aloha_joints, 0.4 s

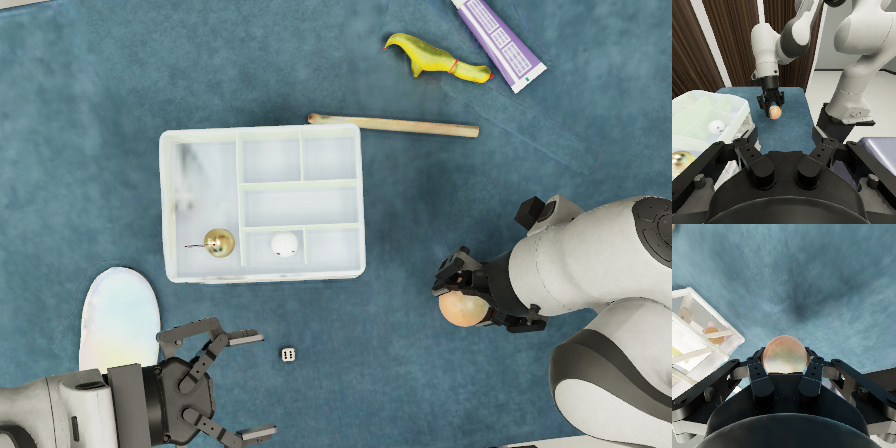R joints -90 46 77 -156 -42 144 21, 345 -154 75, -15 41 -90, -64 -73 -22, 57. L joints -22 -31 32 -171 -61 120 91, 289 87 237, 4 -90 -42, -100 -5 0, 85. Camera 375 2 998, 9 -1 -100, -10 -99 0
[-0.387, -0.542, 0.558, -2.989, -1.062, 2.097, 1.596, 1.00, -1.573, 0.805, 1.350, -2.724, -0.728, 2.515, 0.367, 0.67]

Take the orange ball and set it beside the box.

[-0.387, -0.542, 0.558, -2.989, -1.062, 2.097, 1.596, 1.00, -1.751, 0.991, 1.445, -2.868, -0.729, 2.603, 0.124, 0.20]
